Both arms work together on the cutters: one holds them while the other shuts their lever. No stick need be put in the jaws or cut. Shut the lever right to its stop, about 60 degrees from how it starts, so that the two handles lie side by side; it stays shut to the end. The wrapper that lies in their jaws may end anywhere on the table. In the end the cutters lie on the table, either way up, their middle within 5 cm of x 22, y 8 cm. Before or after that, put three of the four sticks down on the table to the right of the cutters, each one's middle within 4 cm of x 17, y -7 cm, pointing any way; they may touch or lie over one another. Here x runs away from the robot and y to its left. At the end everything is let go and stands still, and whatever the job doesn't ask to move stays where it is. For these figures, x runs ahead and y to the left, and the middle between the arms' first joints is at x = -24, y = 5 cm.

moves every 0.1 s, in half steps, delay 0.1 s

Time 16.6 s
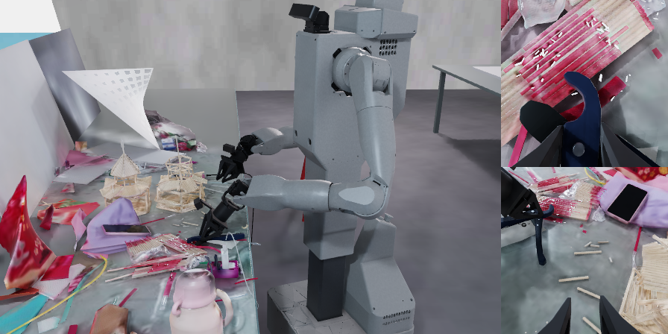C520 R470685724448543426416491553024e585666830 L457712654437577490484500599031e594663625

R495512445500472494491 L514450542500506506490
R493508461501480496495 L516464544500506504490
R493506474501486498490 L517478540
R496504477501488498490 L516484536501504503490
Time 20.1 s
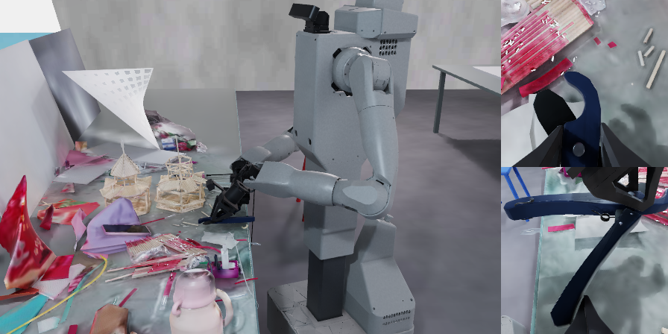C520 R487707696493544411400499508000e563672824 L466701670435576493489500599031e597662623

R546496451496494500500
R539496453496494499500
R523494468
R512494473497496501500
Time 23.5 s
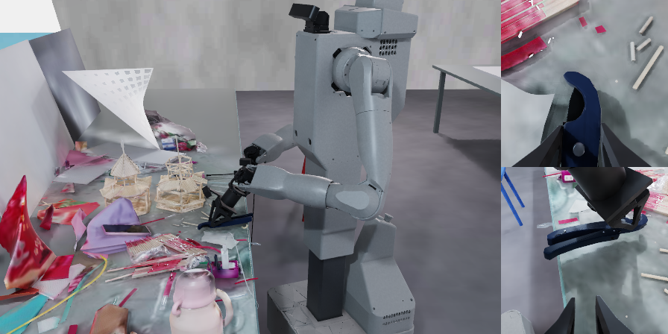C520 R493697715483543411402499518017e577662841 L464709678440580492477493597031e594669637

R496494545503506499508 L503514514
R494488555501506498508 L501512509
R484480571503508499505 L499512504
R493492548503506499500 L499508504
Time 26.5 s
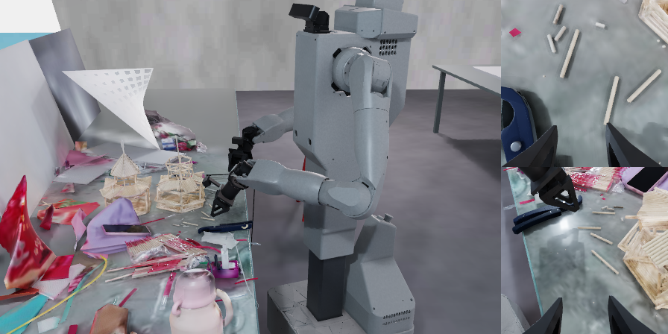C520 R482687754468546418407499536039e590645857 L465707696444581514514493599039e587665631

Re510510485 L480488501492518504500
L483490504495516502500e455462460
L495502519497520501500e450454456
L492500521497524501500e445450454
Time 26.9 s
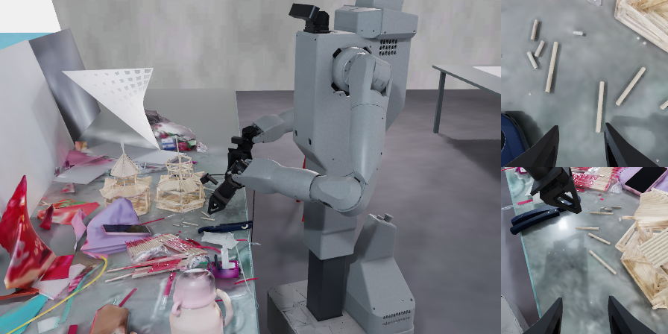C520 R481687755467546418407499537039e591646856 L463706700446581520530496595037e579659623

L481488495495512502500
L476484489496506505495
Re509510486 L488494504497510503495e466468477
Re509510486 L500506513498514499500e462464475
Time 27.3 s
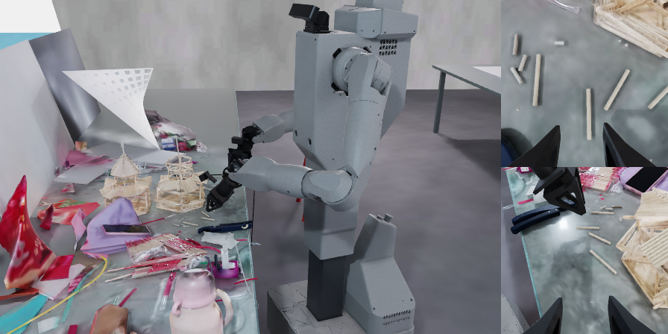C520 R482687755468547418407499536039e592646855 L461706702447581525540498592034e571653618

L493498508497514501500
L477486498496510505500
L485492499497508503500e468468484
Le478476485
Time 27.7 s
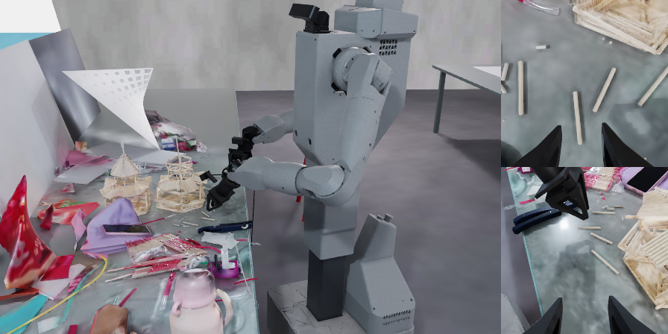C520 R482687754468546418407500536039e593647854 L461706705449581529548499588033e566648615

L495496496
L489492489
L494498493
L496498494
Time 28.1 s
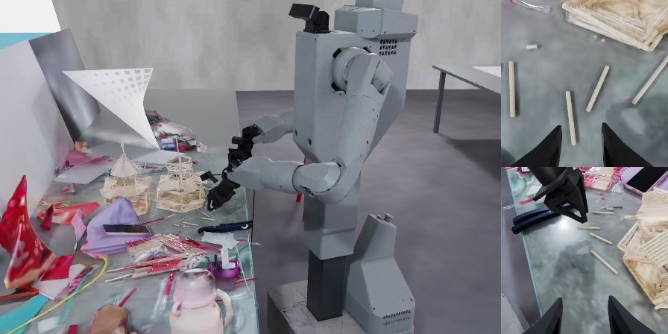C520 R482687755468547418407499536039e593647854 L462707706451582530550498587033e564646613

L496498494
L497498497
hold
hold
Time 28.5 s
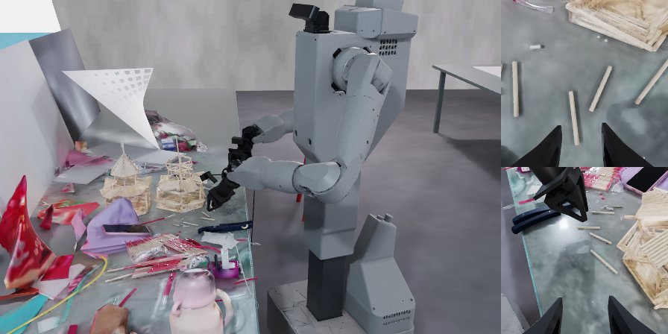C520 R482687755468547418407499536039e593647854 L462707706450582529550499587033e564646613

hold
L498522493
L499542485500498500500
L500546489
L506540502e489496502
L505528510e485492501
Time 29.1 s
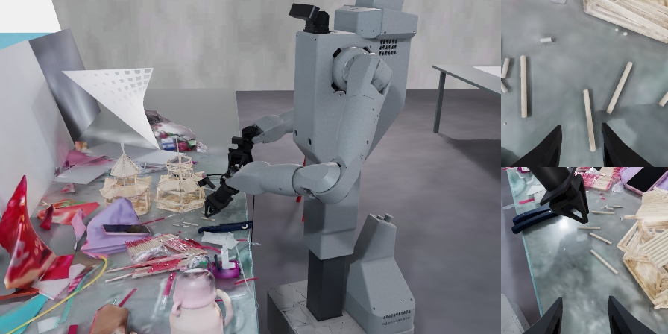C520 R482687755468547418407499536039e593647854 L460713702449581528548500588033e564646613

L501516509
L490502509
L497504509
L503508510
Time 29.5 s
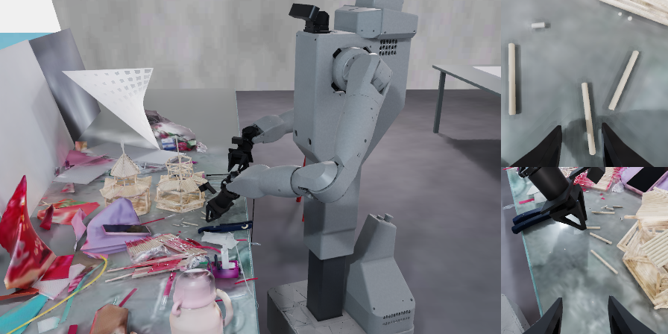C520 R482687755468547418407499536039e593647854 L460716702450582527548500588033e562645613

L503508510e488492498
L503508510e486490497
L501508509
L504506508503500499468
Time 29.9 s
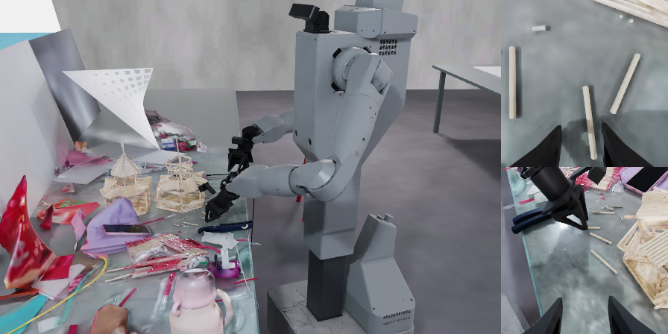C520 R482687755468547418407499536039e593647854 L459717702449581527548501588033e561644613

L505506508501500498468
L510508512503502499482
L511506515
L510506514
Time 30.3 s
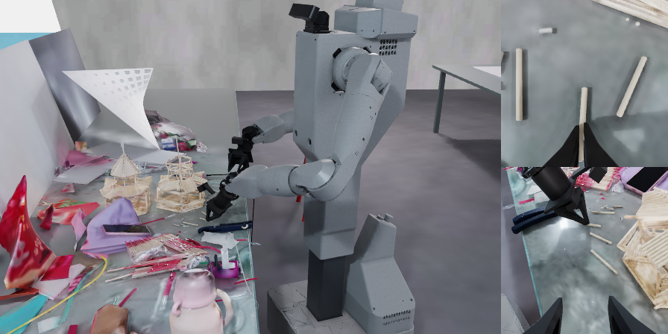C520 R482687755468547418407499536039e593647854 L459717701448581527547501588004e561643613

L509508510
L512476509
L515446506
L506452500
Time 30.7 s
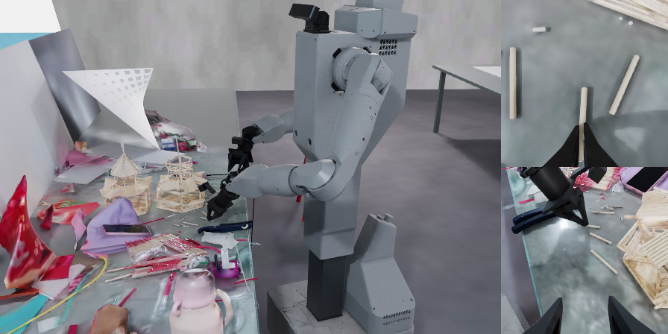C520 R482687755468547418407499536039e593647854 L461715704450582529549499587004e561643612

L489476483
L484494475
L488494481
L489492483
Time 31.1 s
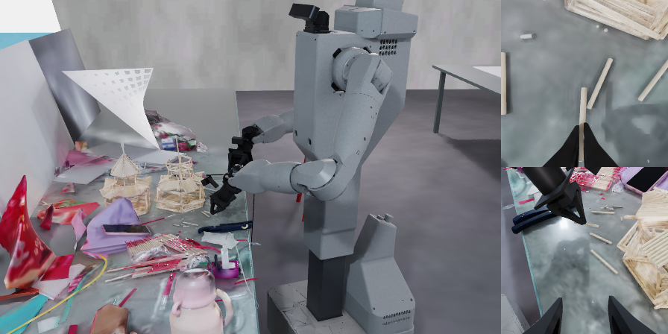C520 R482687755468547418407499536039e593647854 L463711706450581530549498587004e561643612

L490492486
L493494491
L497498497
hold
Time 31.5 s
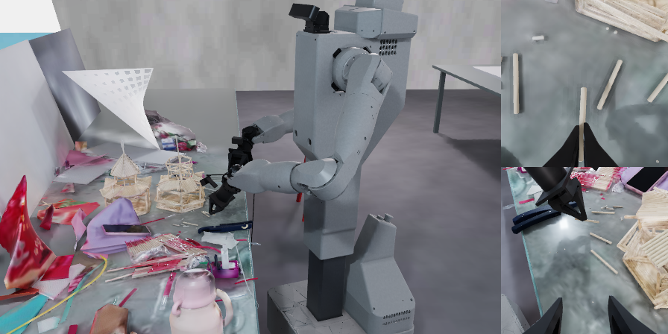C520 R482687755468547418407499536039e593647854 L461711704449581529548499587004e561642611

hold
L516502525500498500497
L530504550500496500497
L545506568503498497497
L553508586504500495497
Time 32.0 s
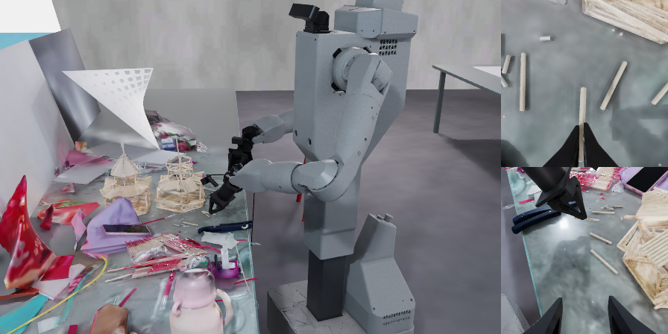C520 R482687755468547418407499536039e593647854 L461710703446581524545503589004e562643612

L551506581503498497497e494526534
L547506575503496497497e493524531
L546508573
L539504572502496501497
